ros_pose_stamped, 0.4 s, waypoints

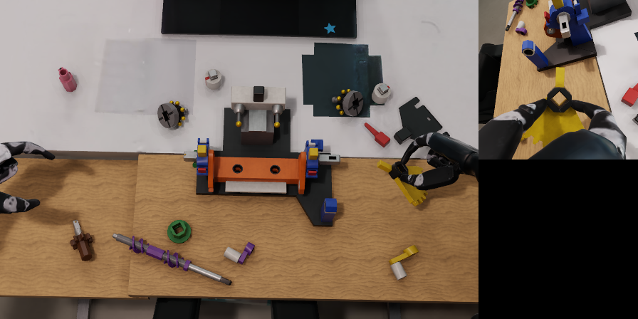R 503 -241 94, -23 72 -66, 93 -2 -35, 26, tips 10 92 162, 10 141 177, -5 101 117, -19 108 113, -38 117 111. L 400 315 183, -7 -82 -57, 98 -17 13, 60, tips 9 92 160, 11 172 162, 26 112 111, 34 109 111, 57 108 108. Camera 119 -9 1117, 35 3 -94, 10 -100 0
right_pose: {position: {x: 0.5031, y: -0.2413, z: 0.0939}, orientation: {x: -0.697, y: -0.585, z: -0.155, w: 0.384}}
right_gripper: {position: 0.0260}
right_thumb: {thumb_x: 0.0104, thumb_y: 0.0920, thumb_z: 0.1623}
right_index: {index_x: 0.0104, index_y: 0.1415, index_z: 0.1773}
right_middle: {middle_x: -0.0049, middle_y: 0.1005, middle_z: 0.1174}
right_ring: {ring_x: -0.0194, ring_y: 0.1083, ring_z: 0.1131}
right_little: {little_x: -0.0383, little_y: 0.1171, little_z: 0.1105}
left_pose: {position: {x: 0.3996, y: 0.3149, z: 0.1828}, orientation: {x: 0.696, y: 0.546, z: -0.315, w: 0.343}}
left_gripper: {position: 0.0600}
left_thumb: {thumb_x: 0.0090, thumb_y: 0.0924, thumb_z: 0.1596}
left_index: {index_x: 0.0105, index_y: 0.1716, index_z: 0.1617}
left_middle: {middle_x: 0.0258, middle_y: 0.1125, middle_z: 0.1111}
left_ring: {ring_x: 0.0342, ring_y: 0.1090, ring_z: 0.1109}
left_little: {little_x: 0.0574, little_y: 0.1079, little_z: 0.1076}

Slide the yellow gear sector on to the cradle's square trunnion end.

right_pose: {position: {x: 0.5109, y: -0.2202, z: 0.1124}, orientation: {x: -0.586, y: -0.473, z: -0.220, w: 0.620}}
right_gripper: {position: 0.0082}
right_thumb: {thumb_x: 0.0104, thumb_y: 0.0919, thumb_z: 0.1623}
right_middle: {middle_x: -0.0049, middle_y: 0.1005, middle_z: 0.1173}
left_pose: {position: {x: 0.3999, y: 0.3151, z: 0.1831}, orientation: {x: 0.701, y: 0.540, z: -0.316, w: 0.344}}
left_gripper: {position: 0.0640}
left_thumb: {thumb_x: 0.0092, thumb_y: 0.0935, thumb_z: 0.1595}
left_index: {index_x: 0.0106, index_y: 0.1703, index_z: 0.1619}
